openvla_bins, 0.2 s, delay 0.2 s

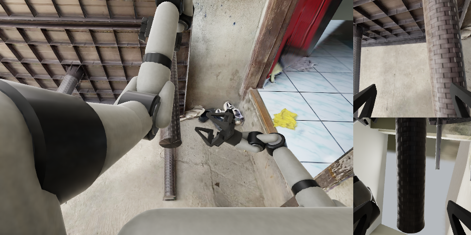R 93 19 605, -90 -43 -7, -32 55 77, 89. L -67 -265 624, -29 3 96, 94 20 28, 89. Base. Camera 1076, 0 -70 -71

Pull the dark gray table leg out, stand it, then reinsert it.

128 128 128 128 128 128 253 128 128 128 128 128 128 253 135 124 128
